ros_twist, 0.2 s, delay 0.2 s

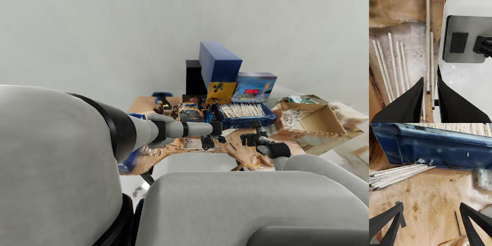R 455 -351 115, 76 -10 -64, 3 -98 19, 90. L 421 -82 34, -2 0 -100, -100 -3 2, 21. Base. Camera 62 60 643, 70 -1 -72, 0 -100 0

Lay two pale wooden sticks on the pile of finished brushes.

right_twist: {linear: {x: 0.000, y: 0.000, z: 0.000}, angular: {x: 0.00, y: 0.00, z: 0.00}}
right_gripper: {position: 0.089}
left_twist: {linear: {x: -0.002, y: -0.009, z: -0.014}, angular: {x: 0.00, y: 0.00, z: 0.00}}
left_gripper: {position: 0.023}
cmd_vel: {linear: {x: 0.000, y: 0.000}, angular: {z: 0.00}}
